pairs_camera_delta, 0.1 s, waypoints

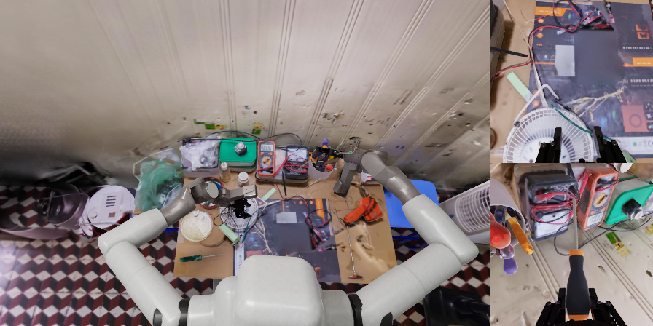R 312 -54 1176, -45 -21 87, -87 -13 -48, 29. L 13 199 1220, 61 38 69, 4 86 -51, 40. Camera 1361, -1 -43 -90

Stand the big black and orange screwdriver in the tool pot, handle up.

R: position x=+3 y=-87 z=-3 rotation rx=+6.3 ry=+17.9 rz=-7.7 grip=-29 | L: position x=-46 y=+37 z=-3 rotation rx=-1.0 ry=-4.5 rz=+3.2 grip=+1
